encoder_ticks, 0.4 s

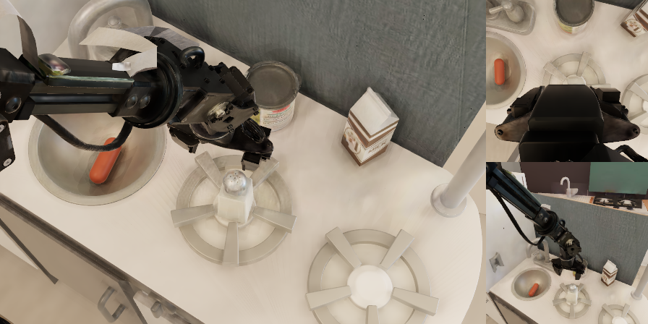R joints -11 13 39 14 28 -35, 288 -42 138, 21 6 -98, 21 -98 -1, 53. Camera 46 -211 724, 37 22 -90, 52 -86 0
1925,2191,2488,2207,2369,1648,53

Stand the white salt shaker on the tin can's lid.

1880,2199,2514,2257,2331,1537,56
